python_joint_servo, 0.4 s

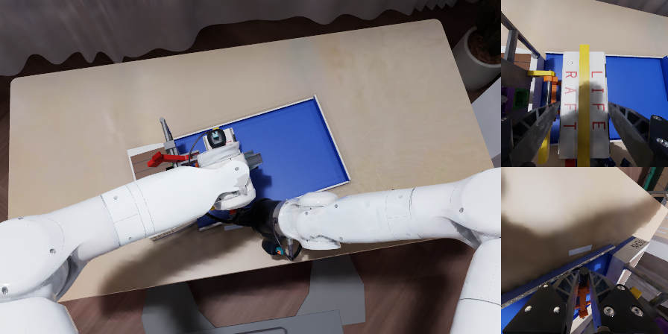R joints -6 -55 -43 -102 -39 7 8, 390 19 30, 31 60 -74, -14 80 59, 14. L joints 8 -65 13 -94 -148 1 68, 472 22 106, 38 -1 -93, 17 -98 8, 72. Camera 172 15 999, 31 -4 -95, -14 -99 0
right.servo_j([-0.113, -0.966, -0.746, -1.776, -0.683, 0.129, 0.135])
right.gripper.move(0.014)
left.servo_j([0.148, -1.141, 0.224, -1.640, -2.586, 0.023, 1.180])
left.gripper.move(0.072)

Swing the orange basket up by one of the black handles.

right.servo_j([-0.088, -0.911, -0.754, -1.791, -0.689, 0.091, 0.089])
right.gripper.move(0.000)
left.gripper.move(0.031)
